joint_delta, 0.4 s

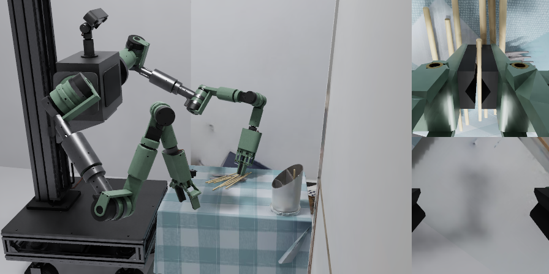R joints 126 -61 -71 -118 44 141 -16, 408 -449 176, 27 1 -96, 61 -78 16, 75. L joints 22 90 -53 -35 -65 92 -87, 559 151 32, -23 -30 -93, 78 -63 1, 3. Camera 599 -1777 901, -10 93 -34, 99 10 0

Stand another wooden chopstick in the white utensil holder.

L459483491432486560451497
